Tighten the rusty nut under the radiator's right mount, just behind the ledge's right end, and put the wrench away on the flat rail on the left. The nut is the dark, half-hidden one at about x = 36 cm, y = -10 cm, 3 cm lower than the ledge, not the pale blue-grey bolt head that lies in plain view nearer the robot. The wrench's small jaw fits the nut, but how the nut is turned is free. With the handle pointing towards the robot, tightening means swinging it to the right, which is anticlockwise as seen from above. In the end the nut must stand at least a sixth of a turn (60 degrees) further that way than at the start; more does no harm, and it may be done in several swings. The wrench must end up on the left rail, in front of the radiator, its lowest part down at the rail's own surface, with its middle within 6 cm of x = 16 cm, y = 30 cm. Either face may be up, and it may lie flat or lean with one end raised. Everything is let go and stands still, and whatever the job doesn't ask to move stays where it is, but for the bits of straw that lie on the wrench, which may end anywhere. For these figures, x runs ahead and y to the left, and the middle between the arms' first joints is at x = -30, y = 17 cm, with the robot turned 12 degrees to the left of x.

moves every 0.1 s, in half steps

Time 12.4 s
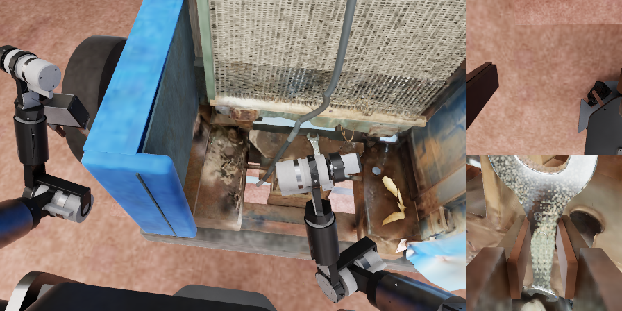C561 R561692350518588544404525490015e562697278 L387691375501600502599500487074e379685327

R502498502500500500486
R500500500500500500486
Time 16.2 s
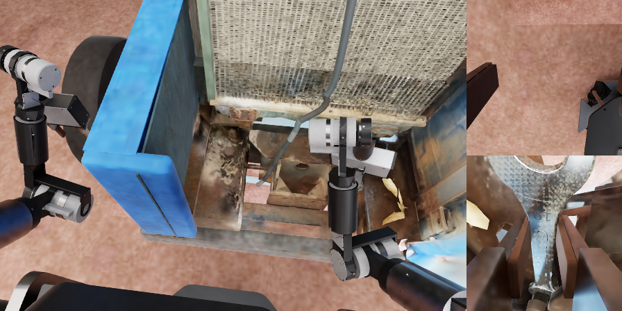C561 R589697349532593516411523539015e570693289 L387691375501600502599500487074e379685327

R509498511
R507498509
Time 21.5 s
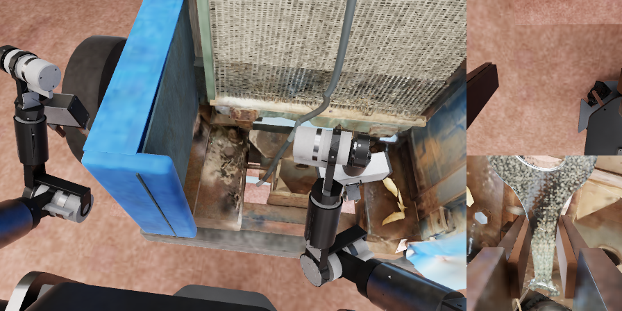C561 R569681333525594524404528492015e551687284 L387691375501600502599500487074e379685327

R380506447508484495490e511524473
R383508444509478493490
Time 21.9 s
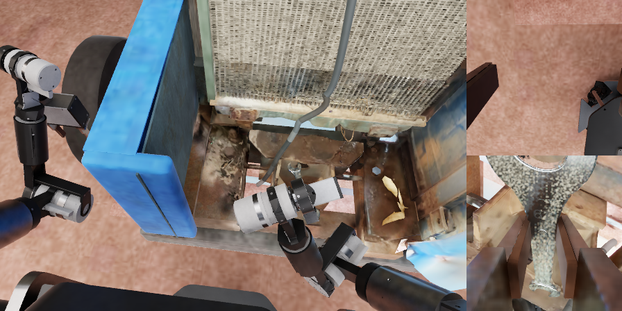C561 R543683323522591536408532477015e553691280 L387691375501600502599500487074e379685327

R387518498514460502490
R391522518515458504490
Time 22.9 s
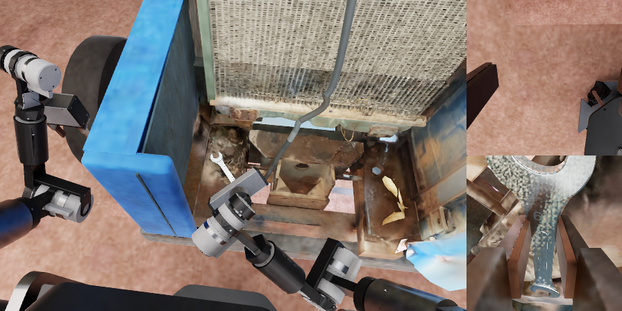C561 R502703343495585553419528448015e553697270 L387691375501600502599500487074e379685327

R489524511
R495518507496500502490e491502489
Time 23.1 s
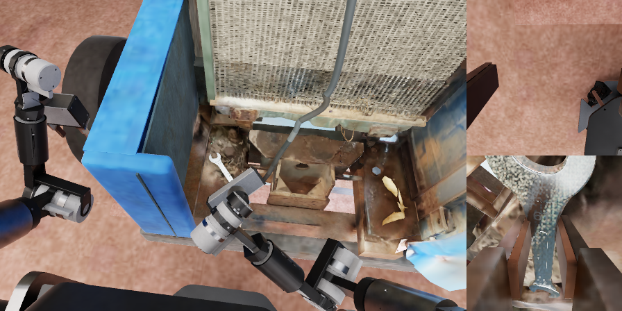C561 R501705344495585552419527448015e553697270 L387691375501600502599500487074e379685327

R498510504e491502489
hold
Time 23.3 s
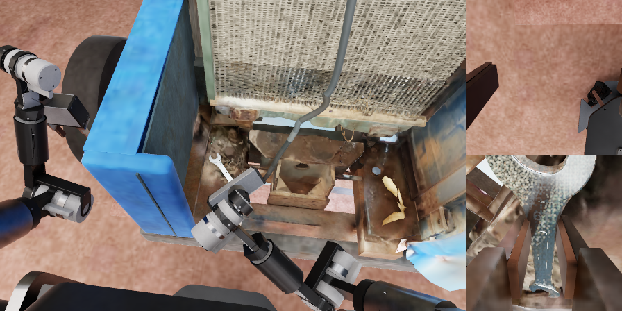C561 R501706344494586551419526447015e553697269 L387691375501600502599500487074e379685327

hold
hold
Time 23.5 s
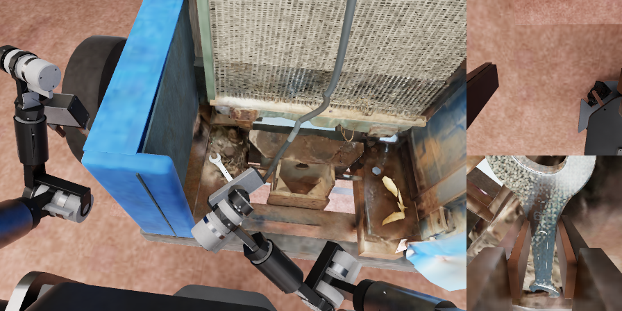C561 R501706344494586551419526447015e553697269 L387691375501600502599500487074e379685327

R500498500500500500514
R500500500500500500511
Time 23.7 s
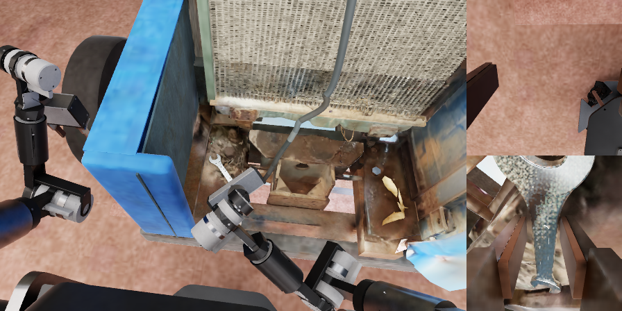C561 R501706344494586551419526448023e553697268 L387691375501600502599500487074e379685327

hold
hold
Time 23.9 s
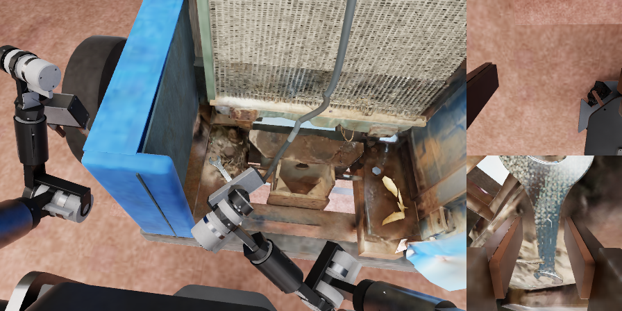C561 R501706344494586551419526448025e552697268 L387691375501600502599500487074e379685327

hold
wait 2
R502488496502500498505
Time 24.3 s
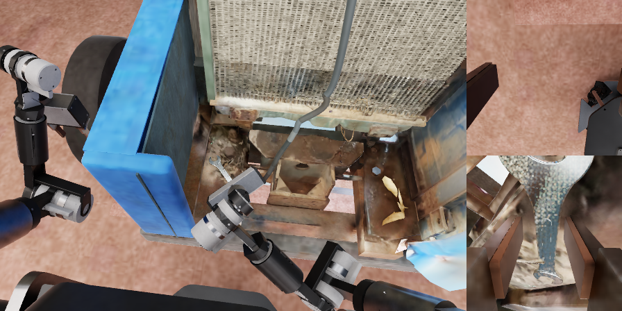C561 R501706344495586551419526448027e553697269 L387691375501600502599500487074e379685327

R503476494502500498505
R507466491504500500512
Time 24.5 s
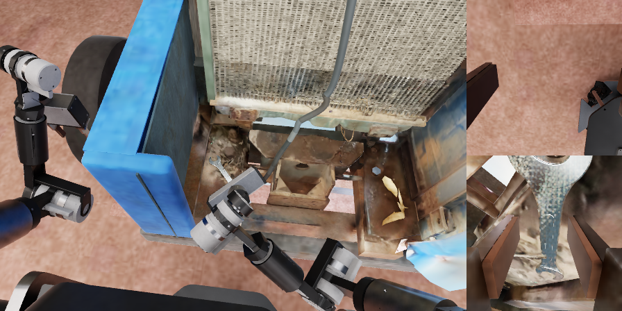C561 R502703343495585552419527448033e553696270 L387691375501600502599500487074e379685327

R511462487506498497511
R514466480506498497515
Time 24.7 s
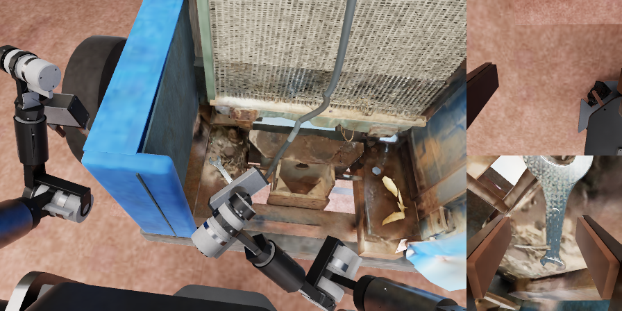C561 R503699341496584554420529448044e553696271 L387691375501600502599500487074e379685327

R518470478504498498511
R518476480504500498511
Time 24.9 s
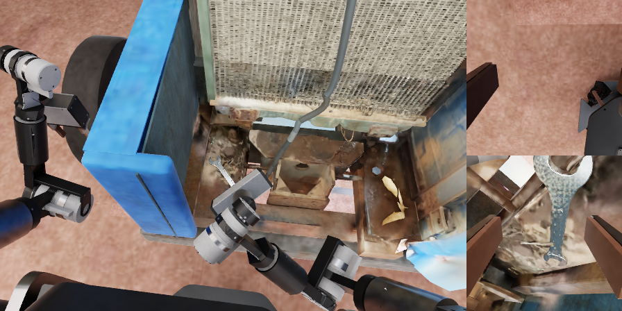C561 R505696339496584555420531448054e553696271 L387691375501600502599500487074e379685327

R514480484504500500507
R507490491
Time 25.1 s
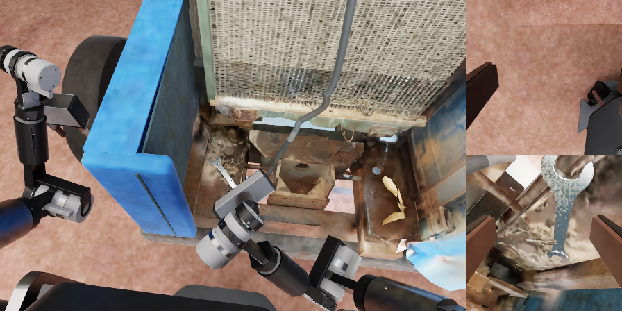C561 R506694338496583556420531448058e554696271 L387691375501600502599500487074e379685327

hold
hold
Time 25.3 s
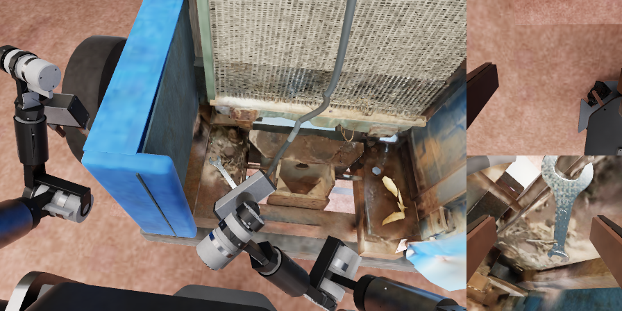C561 R506694337496583556420531448058e554696271 L387691375501600502599500487074e379685327

hold
hold
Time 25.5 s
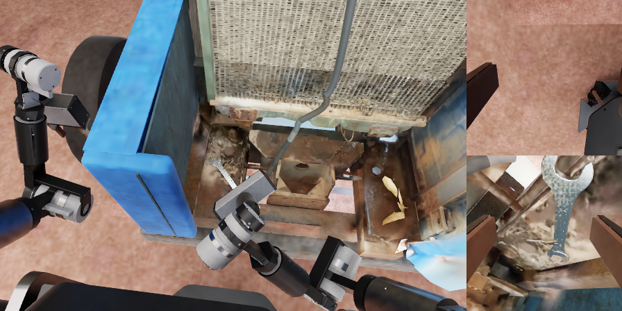C561 R506694337496583556420531448058e554696271 L387691375501600502599500487074e379685327

hold
hold
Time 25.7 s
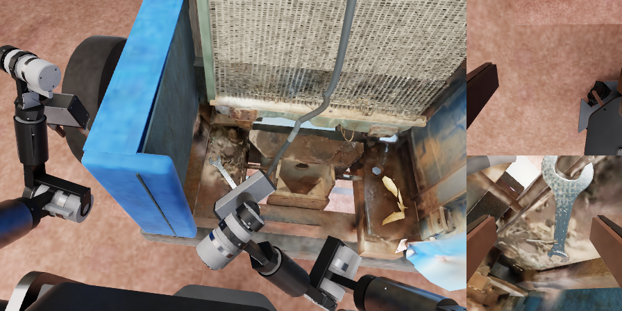C561 R506694337496583556420531448058e554696271 L387691375501600502599500487074e379685327

hold
hold
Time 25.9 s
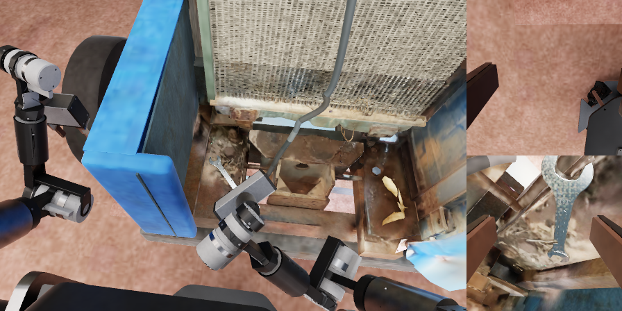C561 R506694337496583556420531448058e554696271 L387691375501600502599500487074e379685327

hold
hold
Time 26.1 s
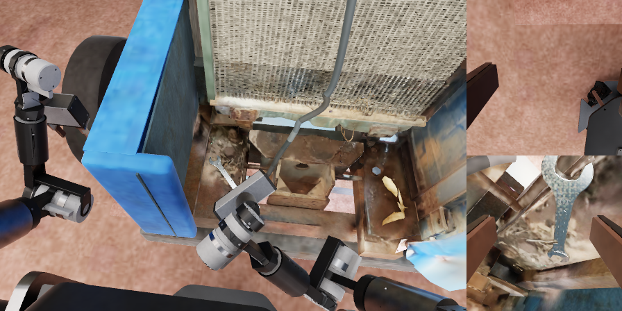C561 R506694337496583556420531448058e554696271 L387691375501600502599500487074e379685327

hold
hold
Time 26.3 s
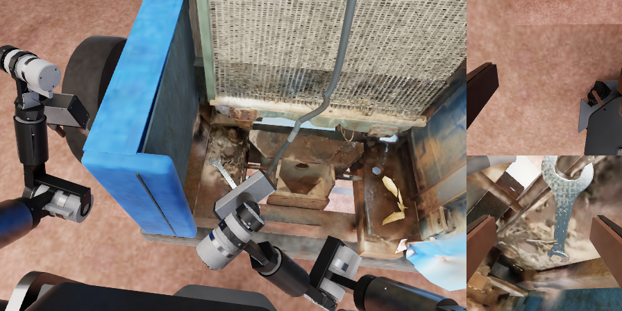C561 R506694337496583556420531448058e554696271 L387691375501600502599500487074e379685327

done
